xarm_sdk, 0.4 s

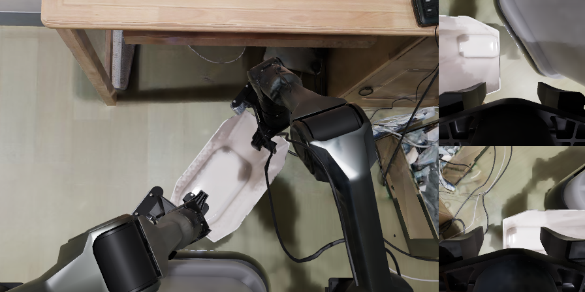R 333 -232 -188, -32 -31 -89, -78 62 7, 84. L 127 4 -180, -5 9 -100, -80 60 9, 85. Camera 151 0 850, 15 -8 -99, 0 -100 8
right.set_servo_cartesian([332.6, -232.1, -187.9, 175.5, -26.3, -126.3])
right.set_gripper_position(842)
left.set_servo_cartesian([127.0, 4.1, -180.2, 174.8, 2.3, -127.0])
left.set_gripper_position(850)

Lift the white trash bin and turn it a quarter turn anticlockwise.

right.set_servo_cartesian([327.2, -232.7, -179.5, 173.9, -27.2, -127.6])
right.set_gripper_position(848)
left.set_servo_cartesian([129.1, 10.7, -185.7, 174.1, 2.4, -125.4])
